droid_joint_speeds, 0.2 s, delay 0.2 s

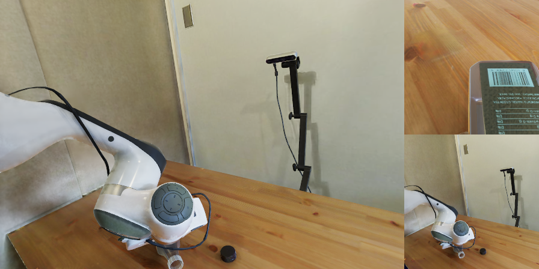R joints 26 -3 -44 -141 62 133 -77, 513 -34 33, 38 59 -71, 84 -55 0, 65. Camera 166 -479 472, 76 59 -27, 58 -81 -12

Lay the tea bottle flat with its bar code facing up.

[0.00, 0.00, 0.00, 0.00, 0.01, -0.01, -0.02, 0.01]
